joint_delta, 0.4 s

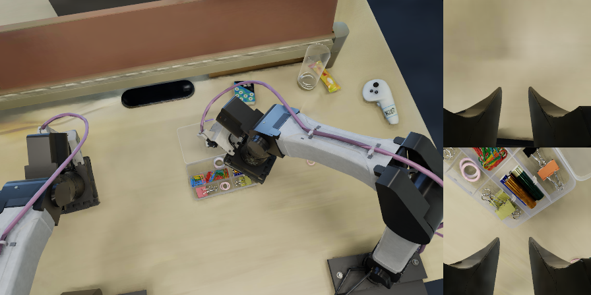R joints 41 107 75 -49 -4 -12, 254 -82 60, 8 16 -98, 81 -59 -3, 33. L joints -3 70 48 -46 -4 -8, 241 303 109, 39 4 -92, 11 -99 0, 30. Camera 3 43 868, 38 -6 -92, -16 -99 0

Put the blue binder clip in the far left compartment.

R422425435518520568499
